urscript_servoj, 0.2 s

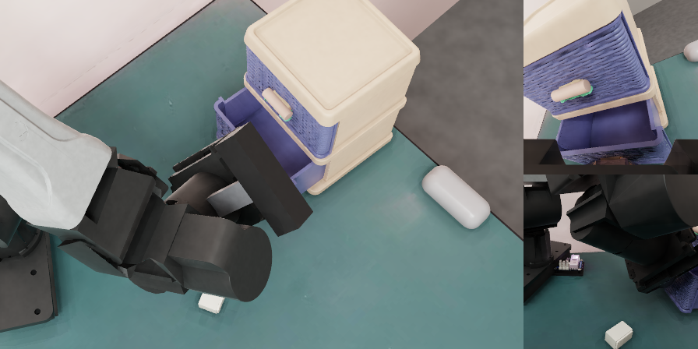R joints -31 78 20 -3 -59 -26, 240 12 46, 66 60 -45, 40 -79 -46, 33. Camera 200 -282 711, 9 39 -92, 98 -22 0
servoj([-0.5473, 1.3596, 0.3505, -0.0521, -1.0249, -0.4551])
rq_move(140)

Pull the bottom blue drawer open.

servoj([-0.6313, 1.3152, 0.3295, -0.2599, -1.0641, -0.6613])
rq_move(163)
